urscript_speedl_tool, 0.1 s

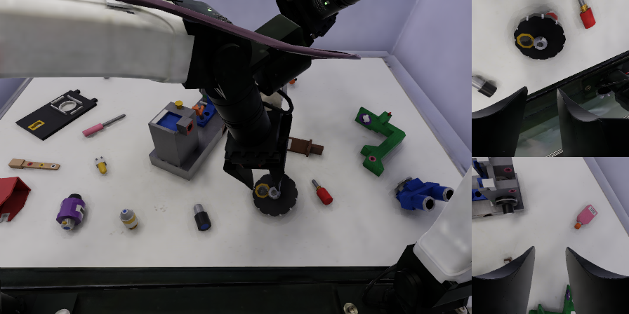R 126 269 551, -50 65 57, 59 -23 78, 44. L 57 368 265, 35 92 16, 91 -31 -26, 43. Camera 483, 2 76 65, 100 -3 0

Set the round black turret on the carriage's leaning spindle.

speedl(in_tool([0.000, 0.000, 0.000, 0.00, 0.00, 0.00]), a=5) # right
rq_move(131) # right
speedl(in_tool([-0.003, 0.015, 0.036, 0.00, 0.03, 0.17]), a=5) # left
rq_move(132) # left
